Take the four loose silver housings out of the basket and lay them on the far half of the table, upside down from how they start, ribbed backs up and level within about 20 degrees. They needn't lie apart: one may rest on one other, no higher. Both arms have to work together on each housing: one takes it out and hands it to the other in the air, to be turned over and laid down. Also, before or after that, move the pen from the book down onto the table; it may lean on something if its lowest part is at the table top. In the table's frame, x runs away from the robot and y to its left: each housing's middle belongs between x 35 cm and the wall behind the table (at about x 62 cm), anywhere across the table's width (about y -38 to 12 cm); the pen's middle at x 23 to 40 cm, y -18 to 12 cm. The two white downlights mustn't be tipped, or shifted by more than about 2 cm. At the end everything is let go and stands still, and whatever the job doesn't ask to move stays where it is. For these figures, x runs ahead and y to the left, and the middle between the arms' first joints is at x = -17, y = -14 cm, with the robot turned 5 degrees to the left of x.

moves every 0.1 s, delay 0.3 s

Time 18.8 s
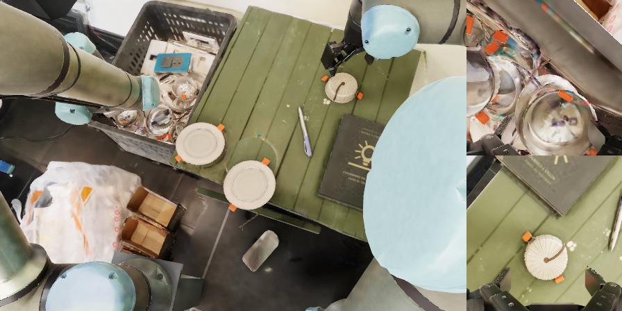C568 R550669374500600500405500469087 L396721380500600500406500467084

R481480497510500509500 L500492500500500500460
R473480495514500513500 L500472500
R470483495515500514500 L500456500
R466485493518500516500 L503439501499501499490
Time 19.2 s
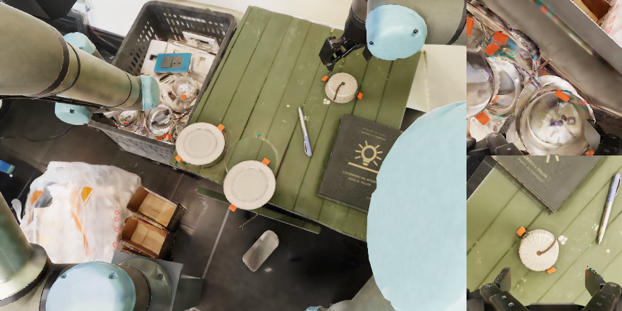C568 R546663374494600507405497469087 L396720379500600500406500467081

R465485494519500516500 L507436500498502498490
R464484493519500517500 L520428499493505493490
R464483494519500517500 L531424497490508489490
R464484493519500517500 L547432495484512482490
